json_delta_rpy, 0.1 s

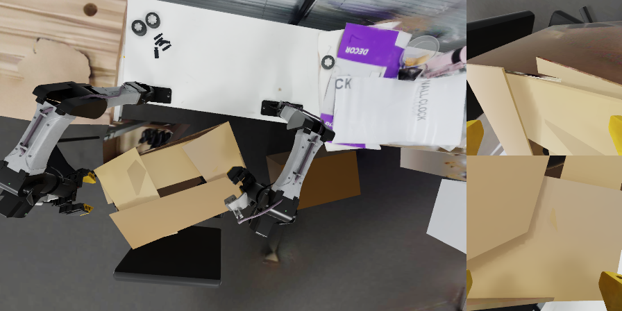R -306 -109 242, 7 57 -82, 69 56 45, 93. L -405 412 236, -49 -33 -81, 77 26 -58, 93. Camera -115 -35 942, -13 -7 -99, 11 -99 6

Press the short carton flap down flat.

{"right": {"position": {"x": 0.2, "y": 0.1, "z": 0.4}, "grip": 1.00}, "left": {"position": {"x": 0.4, "y": 0.2, "z": 1.1}, "rotation": {"roll": -0.2, "pitch": -0.1, "yaw": 0.2}, "grip": 1.00}}
